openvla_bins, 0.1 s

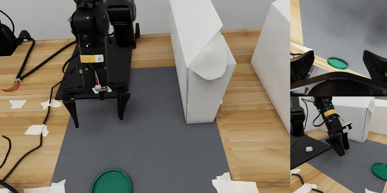R -111 52 477, 2 96 27, 92 -13 37, 99. Camera 446, -8 -63 -77

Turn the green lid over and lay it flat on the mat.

131 137 122 120 139 130 254
